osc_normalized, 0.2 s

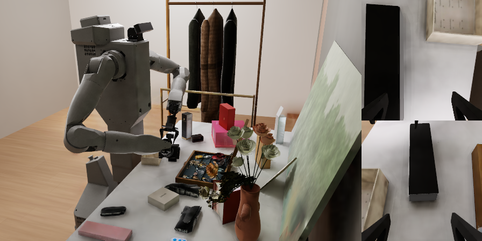R 337 -106 68, -17 78 -60, 98 20 -1, 69. L 255 54 75, -2 -50 -87, -96 -22 15, 73. Camera 946 -1665 888, -31 89 -34, 94 33 0

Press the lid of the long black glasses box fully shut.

[0.002, -0.002, 0.001, 0.000, 0.000, 0.000, -0.55, -0.025, 0.000, 0.073, 0.003, -0.001, 0.003, -0.60]
